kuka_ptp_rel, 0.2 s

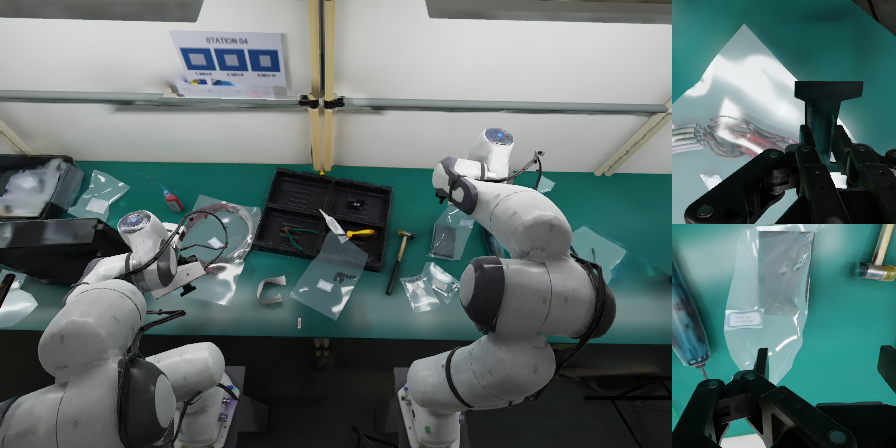R joints 3 1 -13 -127 1 133 -2, 543 -427 219, 8 -2 -100, 18 98 0, 83. L joints 19 -31 -5 -169 -2 137 -18, 298 414 150, -1 1 -100, -55 84 2, 20. Camera -99 -24 1189, 50 -2 -87, 0 -100 2

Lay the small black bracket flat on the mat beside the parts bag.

R: PTP_REL {A1 0.02, A2 -0.01, A3 0.07, A4 -0.04, A5 -0.02, A6 0.01, A7 0.11}
R: GRIP(82.8)
L: PTP_REL {A1 -3.40, A2 1.41, A3 -1.88, A4 0.73, A5 -1.17, A6 0.75, A7 0.27}
L: GRIP(0.1)
